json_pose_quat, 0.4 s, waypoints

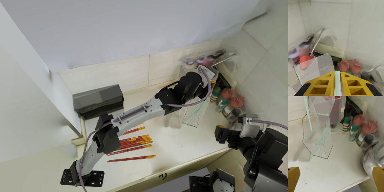R 175 -325 280, 84 0 -54, -1 -100 -1, 94. L 365 -248 337, 63 -76 -17, -77 -64 4, 5. Camera -98 12 875, 56 3 -83, 6 -100 0
{"right": {"position": [0.175, -0.325, 0.280], "rotation": [0.003, -0.878, 0.005, -0.479], "gripper": 0.094}, "left": {"position": [0.365, -0.248, 0.337], "rotation": [0.286, 0.698, -0.313, 0.576], "gripper": 0.005}}

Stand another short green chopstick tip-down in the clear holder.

{"right": {"position": [0.175, -0.324, 0.279], "rotation": [0.001, -0.880, 0.008, -0.474]}, "left": {"position": [0.369, -0.254, 0.327], "rotation": [0.284, 0.699, -0.314, 0.576], "gripper": 0.000}}
